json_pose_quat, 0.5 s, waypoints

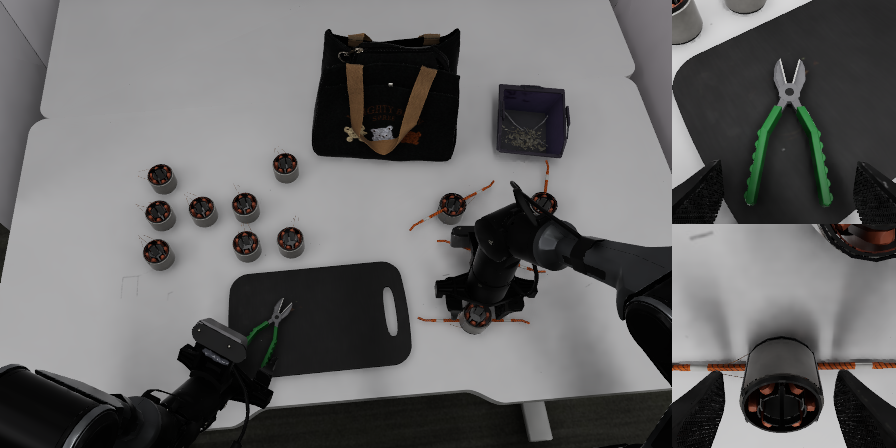R 250 -170 34, -17 1 -98, -9 -100 0, 63. L 210 184 41, 58 -38 -72, -54 -84 0, 72. Camera -3 56 897, 44 -2 -90, -7 -100 -1
{"right": {"position": [0.250, -0.170, 0.034], "rotation": [0.003, -0.995, 0.045, 0.087], "gripper": 0.063}, "left": {"position": [0.210, 0.184, 0.041], "rotation": [0.106, 0.890, -0.263, 0.356], "gripper": 0.072}}

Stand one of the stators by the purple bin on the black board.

{"right": {"position": [0.244, -0.170, 0.025], "rotation": [0.005, -0.994, 0.048, 0.095]}, "left": {"rotation": [0.106, 0.890, -0.264, 0.356]}}
